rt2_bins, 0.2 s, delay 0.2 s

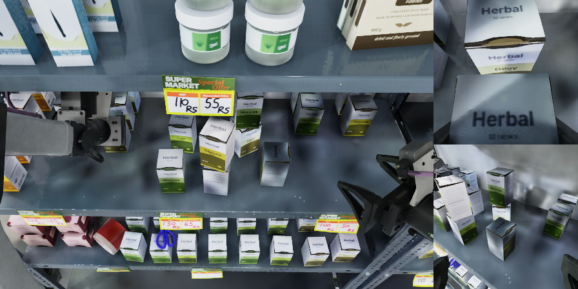R 227 -207 222, 80 56 -22, 57 -82 0, 90. L 456 300 78, 73 -1 -68, -1 -100 0, 54. Camera -82 34 672, 63 1 -77, 1 -100 0

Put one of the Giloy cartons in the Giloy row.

0 128 128 128 128 128 128 0 128 127 128 128 127 128 32
